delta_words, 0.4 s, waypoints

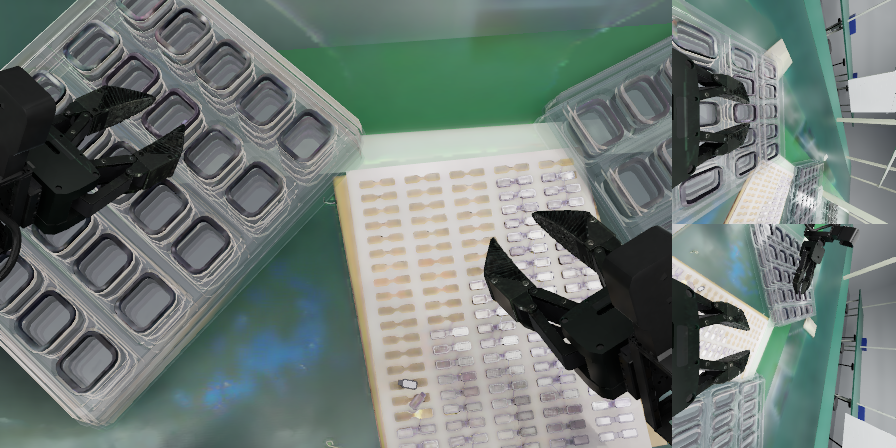R 154 723 181, -39 62 68, 85 -3 52, 40. L -164 784 310, 57 57 60, 72 0 -69, 39. Camera 863, 0 97 25, 100 0 0

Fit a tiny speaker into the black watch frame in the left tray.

R right 0 tipaway 0 open 1 L down 1 tipaway 0 open 15
